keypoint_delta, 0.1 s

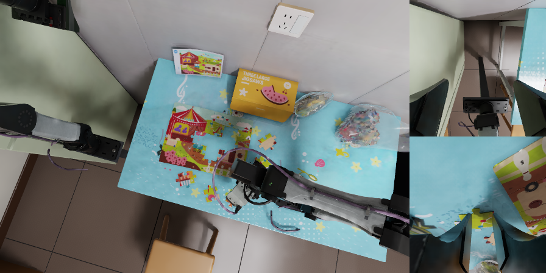R 182 806 22, -7 100 3, -71 -7 70, 27. L -385 529 405, 14 88 46, 97 -2 -25, 87. Camera 832, 0 98 18, 100 0 0

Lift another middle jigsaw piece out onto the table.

R472470517503501504487498498 L500500500
